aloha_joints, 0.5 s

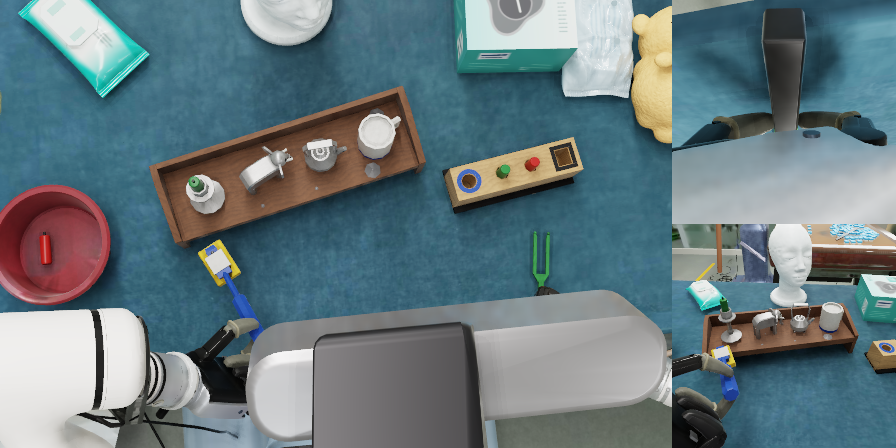R joints -11 -104 80 -38 134 92 -13, 228 -327 18, 59 -10 -80, 19 98 1, 17, tips -6 79 129, -6 122 136, -13 89 82, -31 89 77, -50 95 73. L joints -120 -75 58 -123 98 54 -228, 236 81 163, 67 -68 -30, -50 -10 -86, 17, tips -6 74 128, -5 117 135, 6 83 82, 24 84 76, 43 90 74. Camera 210 -16 1111, 15 -2 -99, -12 -99 0
[-2.089, -1.317, 1.013, -2.154, 1.710, 0.937, -3.986, 0.18, -0.006, 0.074, 0.128, -0.005, 0.117, 0.135, 0.006, 0.083, 0.082, 0.024, 0.084, 0.076, 0.043, 0.090, 0.074, -0.200, -1.823, 1.402, -0.656, 2.346, 1.599, -0.227, 0.17, -0.006, 0.079, 0.129, -0.006, 0.122, 0.136, -0.013, 0.089, 0.082, -0.031, 0.089, 0.077, -0.050, 0.095, 0.073]

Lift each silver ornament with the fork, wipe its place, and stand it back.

[-2.089, -1.317, 1.013, -2.154, 1.710, 0.937, -3.986, 0.00, -0.006, 0.073, 0.128, -0.005, 0.116, 0.135, 0.006, 0.083, 0.082, 0.024, 0.084, 0.076, 0.043, 0.090, 0.074, -0.188, -1.825, 1.400, -0.622, 2.344, 1.608, -0.244, 0.00, -0.006, 0.079, 0.129, -0.006, 0.122, 0.136, -0.014, 0.089, 0.083, -0.031, 0.089, 0.077, -0.050, 0.095, 0.073]
